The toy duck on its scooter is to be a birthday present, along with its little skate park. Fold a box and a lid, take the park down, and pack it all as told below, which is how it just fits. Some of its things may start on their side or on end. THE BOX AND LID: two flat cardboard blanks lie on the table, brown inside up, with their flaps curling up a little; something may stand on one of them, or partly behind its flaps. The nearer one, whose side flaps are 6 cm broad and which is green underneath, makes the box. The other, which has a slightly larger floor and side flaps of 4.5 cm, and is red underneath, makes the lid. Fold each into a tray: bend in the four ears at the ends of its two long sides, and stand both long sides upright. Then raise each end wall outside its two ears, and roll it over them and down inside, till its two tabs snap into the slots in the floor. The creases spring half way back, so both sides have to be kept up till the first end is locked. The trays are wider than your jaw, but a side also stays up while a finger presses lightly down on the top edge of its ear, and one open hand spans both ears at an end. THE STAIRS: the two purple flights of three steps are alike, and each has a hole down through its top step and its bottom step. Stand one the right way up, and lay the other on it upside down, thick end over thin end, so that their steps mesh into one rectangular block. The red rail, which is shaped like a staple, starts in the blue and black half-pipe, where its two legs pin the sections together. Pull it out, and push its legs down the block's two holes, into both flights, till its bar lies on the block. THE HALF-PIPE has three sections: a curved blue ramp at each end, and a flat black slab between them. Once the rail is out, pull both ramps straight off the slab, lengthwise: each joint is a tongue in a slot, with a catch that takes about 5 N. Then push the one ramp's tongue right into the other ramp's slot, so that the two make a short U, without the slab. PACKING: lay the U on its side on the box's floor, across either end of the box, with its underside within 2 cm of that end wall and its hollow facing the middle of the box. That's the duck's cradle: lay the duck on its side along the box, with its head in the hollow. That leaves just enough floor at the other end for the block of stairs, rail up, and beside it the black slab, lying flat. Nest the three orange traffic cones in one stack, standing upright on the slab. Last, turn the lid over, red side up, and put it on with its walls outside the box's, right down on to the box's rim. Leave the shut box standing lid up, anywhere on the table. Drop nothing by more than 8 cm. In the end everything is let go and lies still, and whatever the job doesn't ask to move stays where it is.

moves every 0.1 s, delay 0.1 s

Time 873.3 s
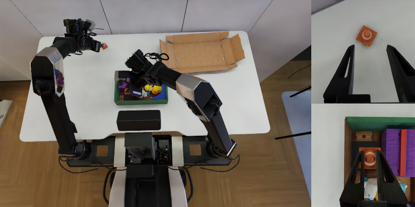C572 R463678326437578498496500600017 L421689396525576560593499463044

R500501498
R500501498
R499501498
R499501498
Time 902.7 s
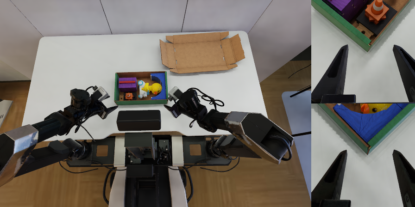C572 R513689317446567551568500573062 L448686315554567551569500427061

L500507499500496500500
L500508500500495500500
L500506499
L500503499
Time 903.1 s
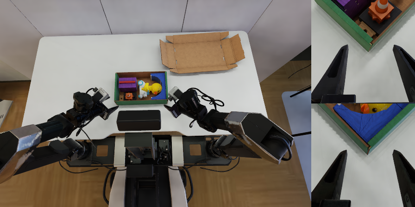C572 R513689317446567551568500573062 L448688315551567554573500432061

hold
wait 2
R493503504 L504503506
R487507509 L509507510
R483510511 L511510512
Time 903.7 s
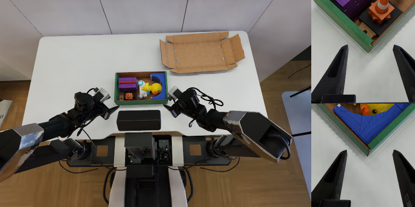C572 R512689318446567551568500573062 L449689316551566555573500432061

R482509512 L511512511
R480505512 L500509512
R479501512 L489505513
R473499515 L477501518
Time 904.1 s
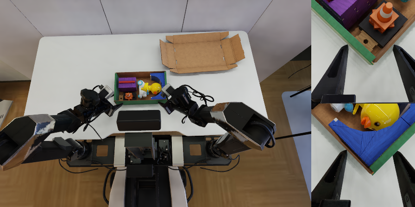C572 R506693323447568551569499573062 L451692320551567554573500431061

R468498519 L471499522
R467498523 L468500525
R468498525 L469499527
R471498528 L471500529
